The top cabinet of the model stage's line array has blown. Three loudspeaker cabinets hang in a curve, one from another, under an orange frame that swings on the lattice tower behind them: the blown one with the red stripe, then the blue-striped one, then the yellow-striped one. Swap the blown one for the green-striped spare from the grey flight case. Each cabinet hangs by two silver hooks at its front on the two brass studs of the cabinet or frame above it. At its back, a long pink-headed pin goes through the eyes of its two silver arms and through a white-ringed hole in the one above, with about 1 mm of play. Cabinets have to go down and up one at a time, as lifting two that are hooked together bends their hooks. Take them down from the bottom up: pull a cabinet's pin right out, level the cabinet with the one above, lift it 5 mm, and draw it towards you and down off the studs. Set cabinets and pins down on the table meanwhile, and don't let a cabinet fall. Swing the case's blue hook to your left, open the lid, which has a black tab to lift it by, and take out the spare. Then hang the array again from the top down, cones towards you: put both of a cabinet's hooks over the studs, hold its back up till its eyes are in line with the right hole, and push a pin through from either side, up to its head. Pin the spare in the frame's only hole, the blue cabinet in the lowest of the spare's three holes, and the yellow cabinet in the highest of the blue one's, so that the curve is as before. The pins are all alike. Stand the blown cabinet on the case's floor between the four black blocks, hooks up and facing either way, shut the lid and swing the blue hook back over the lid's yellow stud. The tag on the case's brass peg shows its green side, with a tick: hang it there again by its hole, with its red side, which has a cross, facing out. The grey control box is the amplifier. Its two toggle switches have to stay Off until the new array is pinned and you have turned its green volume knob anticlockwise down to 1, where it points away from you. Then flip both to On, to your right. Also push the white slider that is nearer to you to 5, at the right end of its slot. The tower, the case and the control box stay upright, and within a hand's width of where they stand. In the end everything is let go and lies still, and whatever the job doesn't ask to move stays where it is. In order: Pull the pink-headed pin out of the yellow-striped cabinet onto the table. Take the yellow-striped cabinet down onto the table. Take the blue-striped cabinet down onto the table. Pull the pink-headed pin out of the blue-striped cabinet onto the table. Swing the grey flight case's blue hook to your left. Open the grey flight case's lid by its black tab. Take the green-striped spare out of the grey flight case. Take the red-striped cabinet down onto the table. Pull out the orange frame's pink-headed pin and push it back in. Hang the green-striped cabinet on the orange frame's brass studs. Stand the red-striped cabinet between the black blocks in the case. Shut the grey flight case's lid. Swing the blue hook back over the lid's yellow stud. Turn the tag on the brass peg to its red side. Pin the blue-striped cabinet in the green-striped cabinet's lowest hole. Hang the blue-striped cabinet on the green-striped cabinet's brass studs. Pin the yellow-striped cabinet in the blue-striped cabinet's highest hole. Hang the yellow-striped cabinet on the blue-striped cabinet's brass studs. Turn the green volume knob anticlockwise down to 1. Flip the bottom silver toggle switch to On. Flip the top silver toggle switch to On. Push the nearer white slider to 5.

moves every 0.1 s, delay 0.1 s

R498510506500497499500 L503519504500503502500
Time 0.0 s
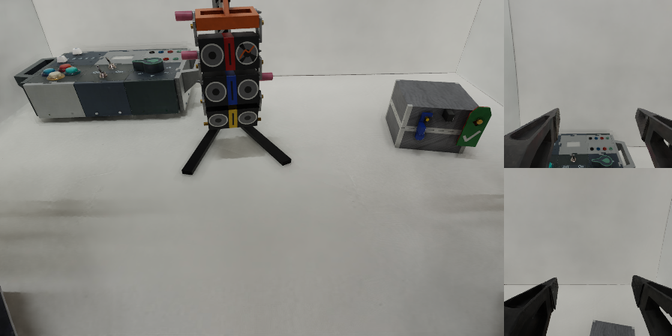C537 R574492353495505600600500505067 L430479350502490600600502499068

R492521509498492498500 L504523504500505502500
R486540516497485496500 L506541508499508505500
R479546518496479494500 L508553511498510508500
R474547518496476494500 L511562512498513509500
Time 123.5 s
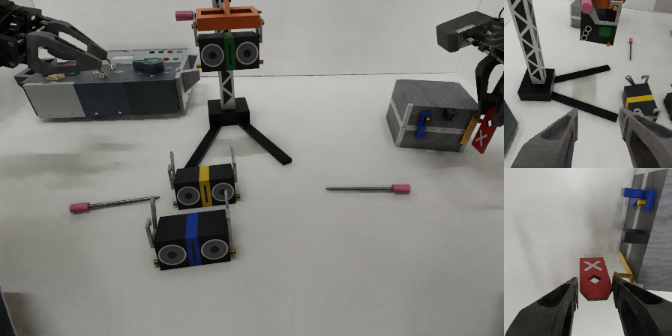C537 R594559354499600500488500599030 L447539359592537513513502401035

R499503499499445500500
R499504499499445500500
R499505500499444500500
R499506500499444500500
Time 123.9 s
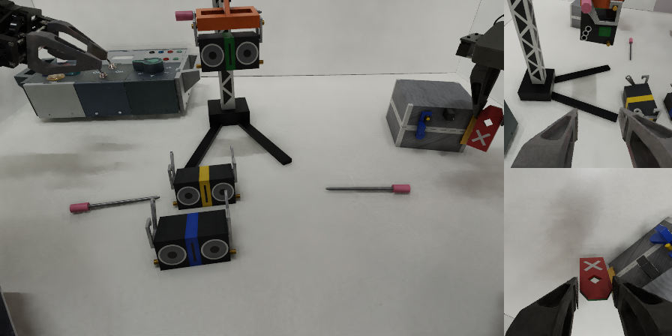C537 R593559356500600501426499567030 L447539359592537513513502401035

R500507503498453500500
R501507506498462500500
R501505506499478500500
R501503504499491500500
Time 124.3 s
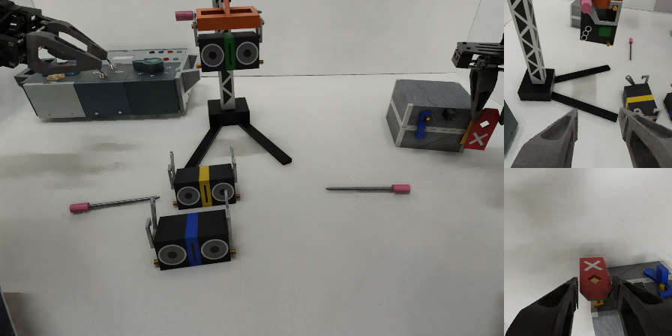C537 R592561357500600500403500523030 L447539359592537513513502401035

R501502502
R500502502
R500502502
R500502502
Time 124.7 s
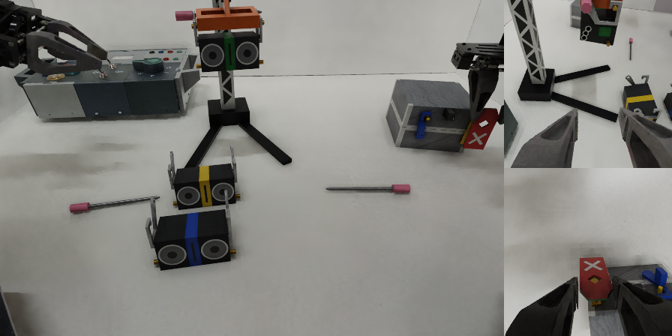C537 R592561357500600500403500522029 L447539359592537513513502401035

R500502502
hold
hold
hold
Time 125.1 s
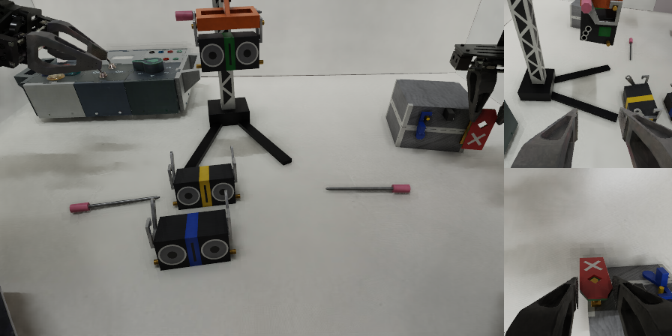C537 R592561357500600500402500522029 L447539359592537513513502401035

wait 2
R501499500
R501499501
R502499503
R502499505
R502500505
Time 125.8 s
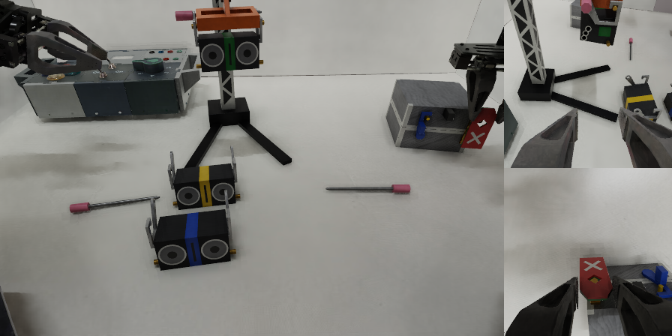C537 R592561358500600500402500521029 L447539359592537513513502401035

R502500505
R502500505
R501500504
R502500505
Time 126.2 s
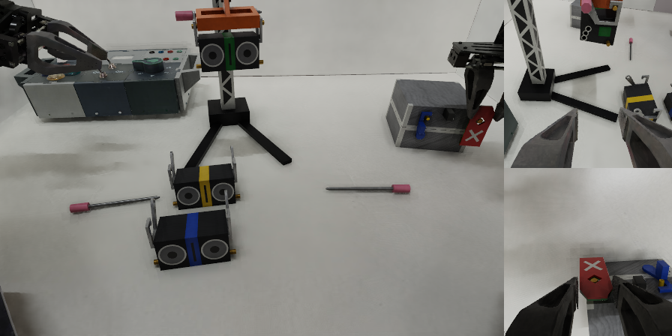C537 R592561360500600499402500521029 L447539359592537513513502401035

R502499505
R501500503
hold
hold
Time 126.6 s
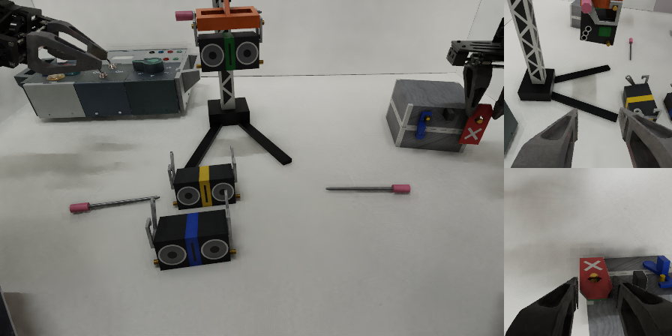C537 R592561361500600499402500521029 L447539359592537513513502401035

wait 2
R501501501 L495516483500499502500
R501503501 L490532465499498503500
R501502501500500500515 L484542453499496503500
R501501501500500500515 L481545450498495503500
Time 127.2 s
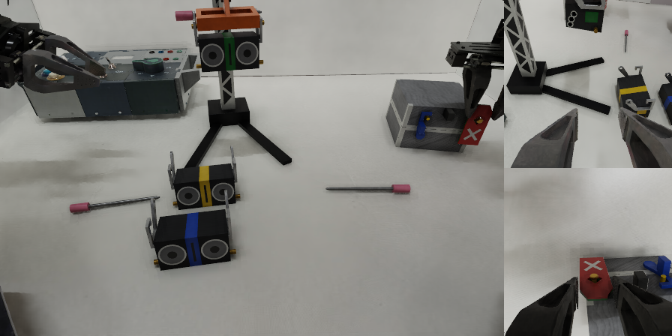C537 R592562361500600499402500521034 L446547350591540514514503401035

R501484499500500500510 L482545449498495503500
R500469496 L484545448497495503500
R496462495499503502500 L487544453497496502495
R492465495498505503500 L489543459498496501495
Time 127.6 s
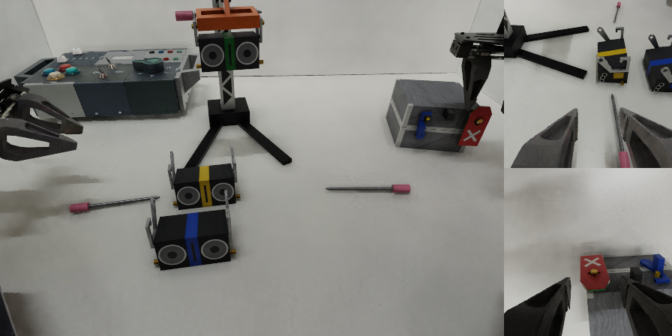C537 R592555360499600498402500522043 L440562334588544518518504402034

R485479494511506492500 L495540473498498500500
R478490495525507479500 L499537483
R470498494534504483506 L501523491
R468502492537501492506 L500510496
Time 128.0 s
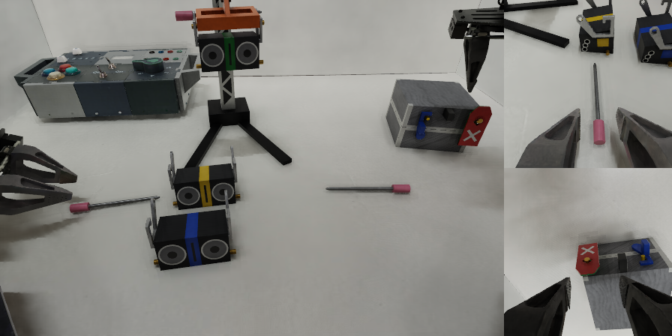C537 R585549359514597520406507533045 L439574327588544518519502402031

R473503489535503507505 L499502498
R471504489532503517500
R470504488523505526500
R467506486516505532500 L499500498
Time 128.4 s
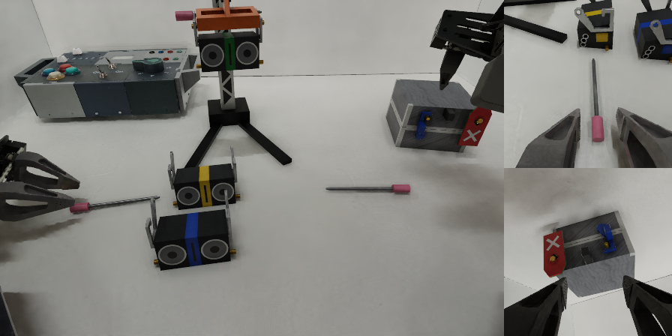C537 R576548357503583556411477539050 L439575327588544519520502402031

R469506485508508535505
R470506485503509535505
R469507484496507536505
R469508483492507537500
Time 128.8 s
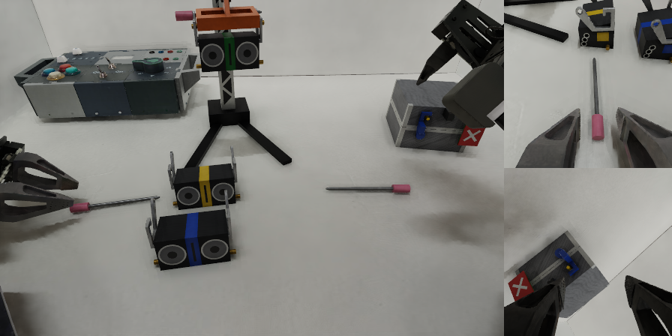C537 R566549354476574563434440545055 L439575327588544519520502402031

R470509482485507538500
R469508482481507539500
R468508482476505539505
R469505485473504539505
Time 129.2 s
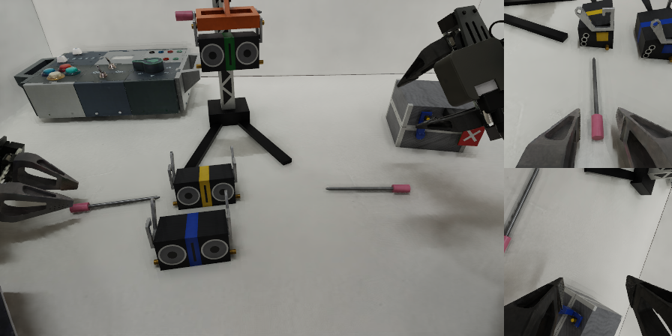C537 R556552349448568552470429564058 L439575327588544519520502402031

R469503487467501538505
R470502486463499536500
R469502485459494532500
R469501484457489529500
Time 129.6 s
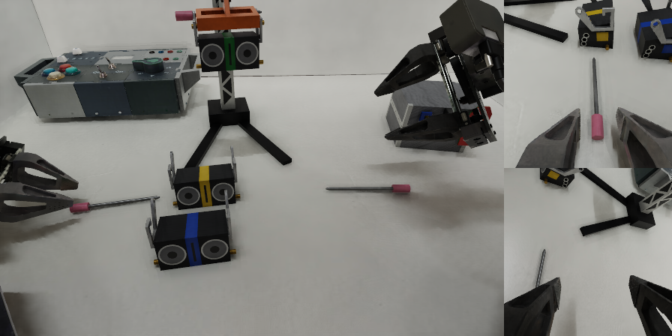C537 R545554345421557524497457590062 L439575327588544519520502402031

R468501483454482522500
R466501479453475517500
R462502476468484512505
R460502475482495509505
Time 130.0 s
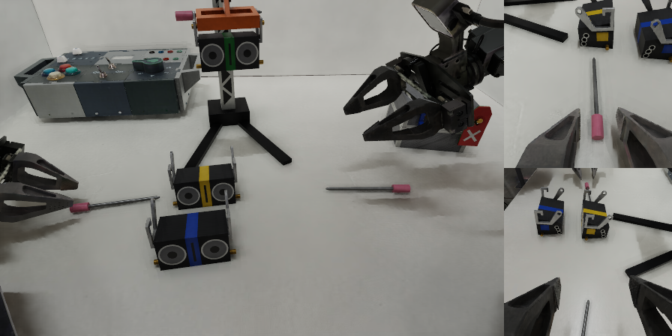C537 R533556339410540481482505598064 L439575327588544519520502402031

R453504469492502506500
R447505461494502504500
R444507456496501502500
R444507455496501500500
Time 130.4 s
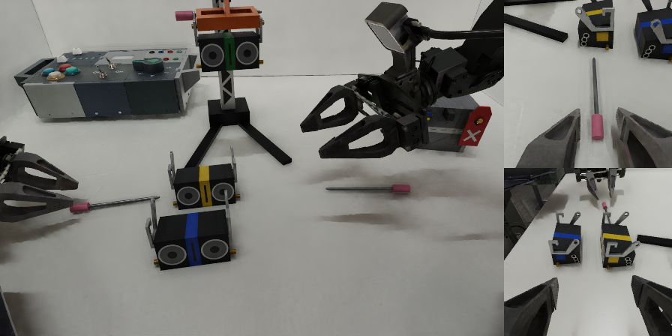C537 R516557329408535480482509598066 L439575327588544519520502402031

R449510458496501500500
R454513461497501500500
R470521471497501500500
R483527480497501499500
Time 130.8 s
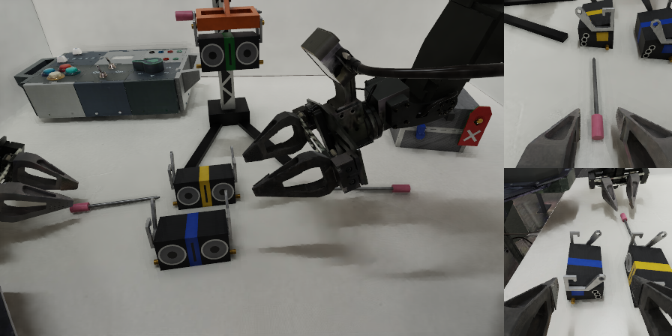C537 R498562317408534479481509598066 L439575327588544519520502402031

R495532490497502500500
R499534495
R500521497
R500508497
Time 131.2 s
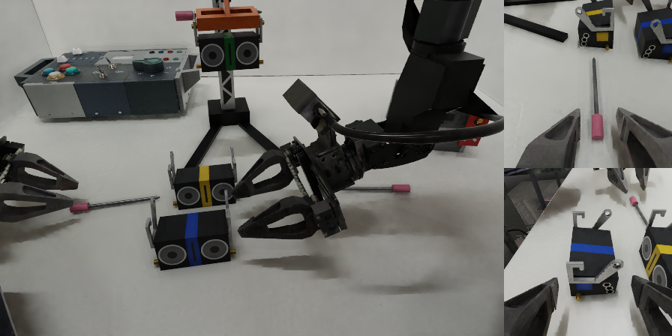C537 R498574315408535480483511598066 L439575327588544519520502402031

R500499497
R500498497
R501497496
R501497497
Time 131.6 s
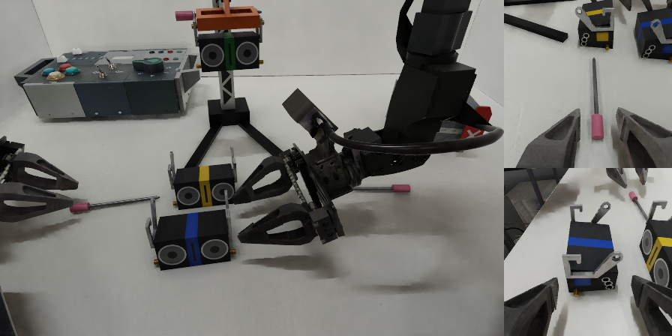C537 R497574315408534481483511598066 L439575327588544519520502402031

R501498497
R501498497
R501499497
R501500498
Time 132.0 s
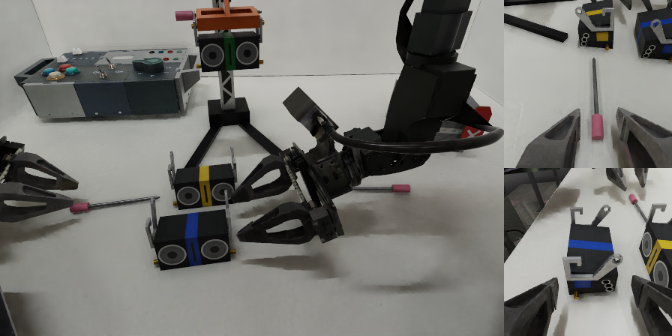C537 R497573315408534481483511598066 L439575327588544519520502402031

R501500498
R501500498
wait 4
R494504498 L501508500
R488508496500499500500 L501517498
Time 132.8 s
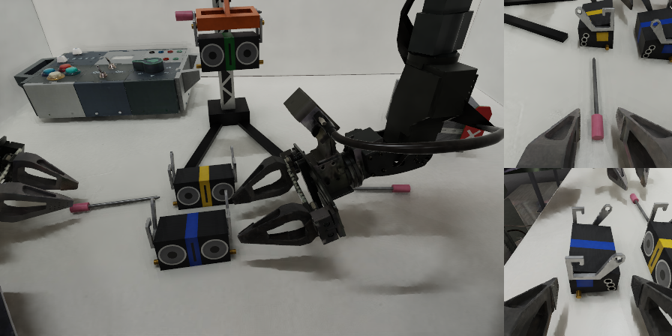C537 R497574314408534481484512598066 L439575327588543519520502402031

R485511495 L502519499
R485510498 L502518502
R486509501 L501511502500500501485
R486508501 L500506502500500501485
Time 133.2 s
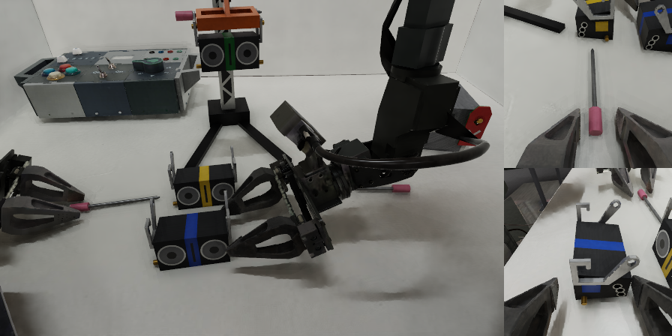C537 R493577312408534479482513598066 L440581327588543520521502402025

R490506502501500500492 L501502501500501500482
R493503503501500500492 L501502501501501500490
R496501504501500500494 L501502501
R497501504 L500502501
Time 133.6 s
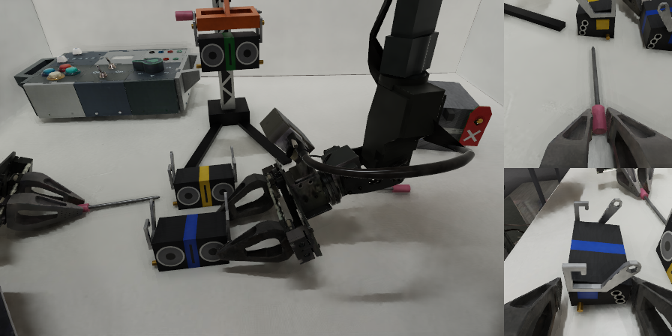C537 R491578311408535479483513598059 L440581327588543520521502402011

R497501503 L500502501
R497501503
R498500502500500501460
R499501502500500500460
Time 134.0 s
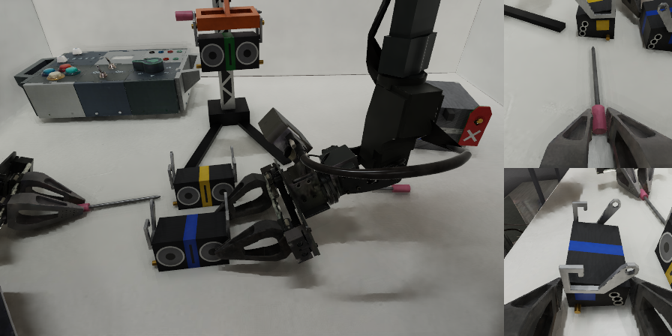C537 R491578312408534479482512598054 L440581327588542520521502402011

R499500500500500500460
R500500501500501500460
R500500501500501500460
L500487500
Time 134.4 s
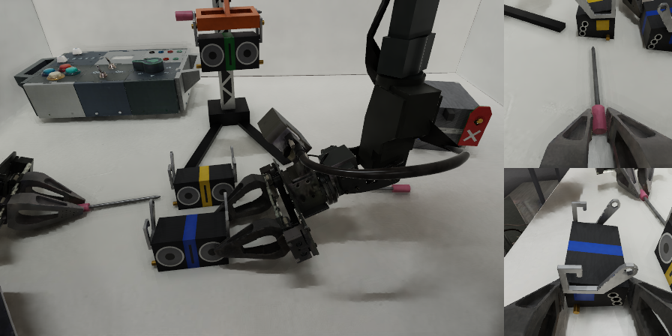C537 R491578312408534479482512598054 L440581327588542520521502402011

L500473500
R500486500 L500456511
R500472500 L502446519500501499490
R500451501 L504445532501503499490
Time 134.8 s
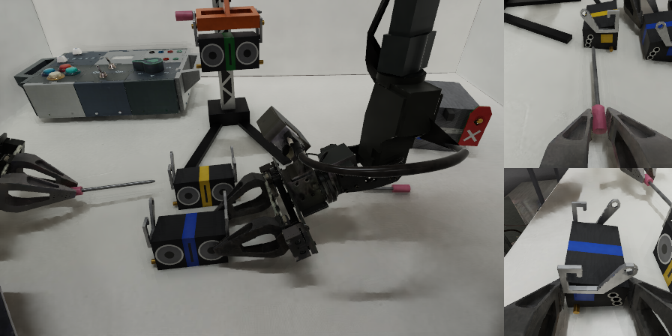C537 R490575313408535480484512598054 L438570331588544520521502402011

R501438500 L503448541501504499504
R506448513502499501490 L501450548502504499500
R511464527503499501490 L500450551503503498490
R518484548504500501490 L499450552503503498490
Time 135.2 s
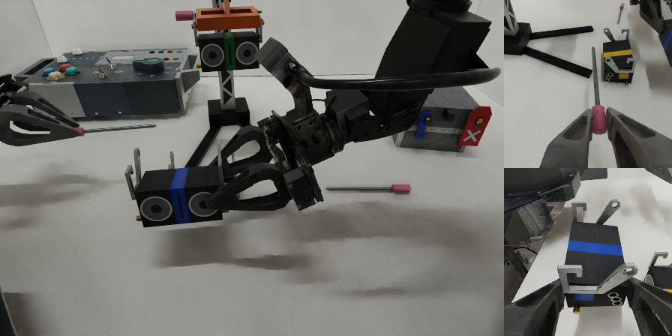C537 R491559315409535478482513597054 L439554345589543515517500401011

R520493564506501502490 L499449553503503499504
R521499570507501502490 L503455547503502499500
R521503569506501501490 L507460541503502499490
R518502565505500501490 L515472529
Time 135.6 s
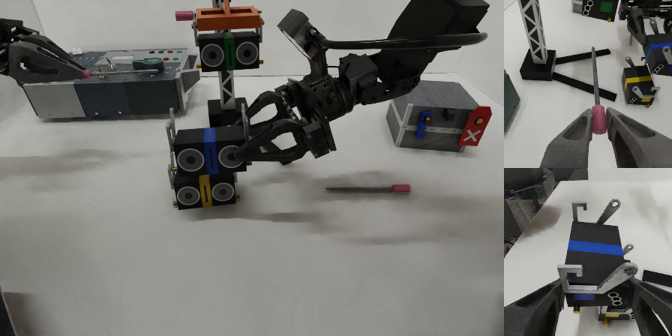C537 R498558337408535482483506598054 L440541361590541513514500401011

R515501563505500501490 L520480520503501500504
R508498556504500501490 L524487513503500500500
R502496550 L526489511503499500490
R498493536 L517492508
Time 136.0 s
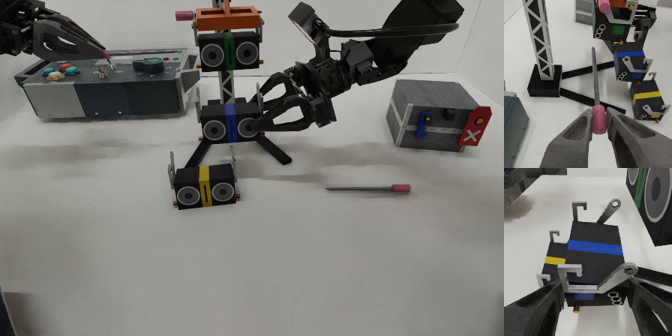C537 R501560357408536483483503598054 L447538366590541512513501401011

R498491526 L509493504502499500504
R499489515 L501493502
R500488510 L499493502501499500490
R501489508 L499494502
